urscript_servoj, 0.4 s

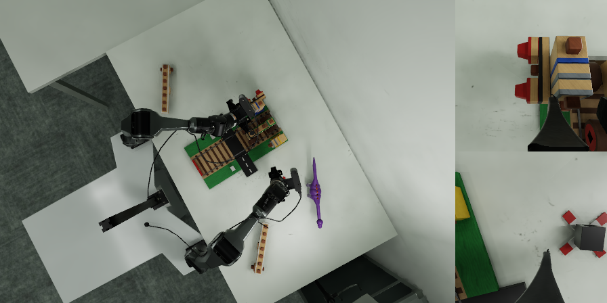R joints 17 119 -96 -5 57 32, 457 -175 94, 27 1 -96, -21 -98 -7, 54. L joints -27 108 -82 36 38 -54, 473 145 139, 65 7 -76, 8 -100 -3, 39. Camera 294 -5 1331, 2 4 -100, 88 -47 0
servoj([0.2918, 2.0734, -1.6748, -0.0804, 0.9977, 0.5504]) # right
rq_move(117) # right
servoj([-0.4724, 1.8782, -1.4329, 0.6334, 0.6670, -0.9465]) # left
rq_move(155) # left

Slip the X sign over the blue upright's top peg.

servoj([0.2628, 2.1091, -1.6967, -0.1064, 1.0453, 0.5799]) # right
rq_move(116) # right
servoj([-0.4724, 1.8782, -1.4341, 0.6334, 0.6670, -0.9465]) # left
rq_move(157) # left
